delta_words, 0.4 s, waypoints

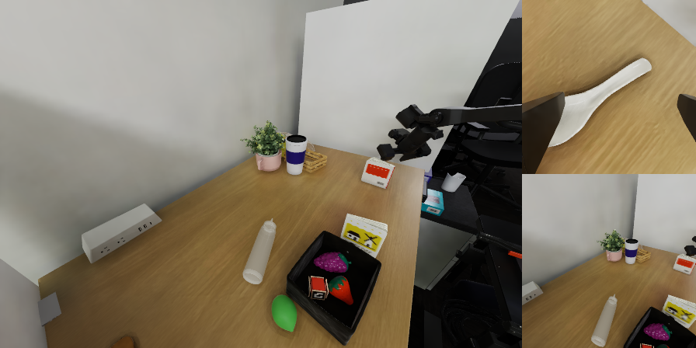R 545 385 685, -3 87 49, 100 -1 7, 84. Camera 652, -2 53 85, 100 4 0

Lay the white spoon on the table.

R left 1 down 43 away 26 tipaway 0 close 1
